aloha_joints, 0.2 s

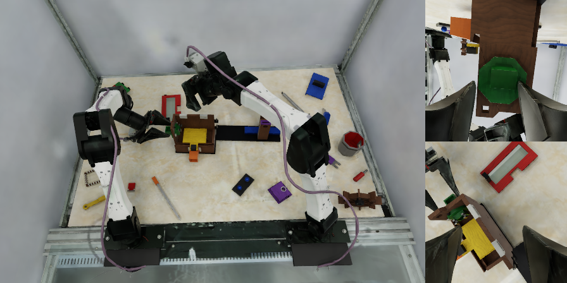R joints 40 119 115 -33 -13 -1, 422 85 221, 46 67 -58, 75 -64 -15, 75. L joints 6 125 96 -79 48 -73, 369 200 109, -12 -75 -65, 99 -9 -9, 50. Camera -194 7 963, 51 2 -86, -2 -100 -4
[0.110, 2.190, 1.670, -1.375, 0.831, -1.270, 0.55, 0.693, 2.077, 1.999, -0.578, -0.222, -0.015, 0.83]

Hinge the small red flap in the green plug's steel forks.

[0.168, 2.191, 1.779, -1.476, 0.808, -1.208, 0.56, 0.693, 2.077, 1.999, -0.578, -0.222, -0.015, 0.83]
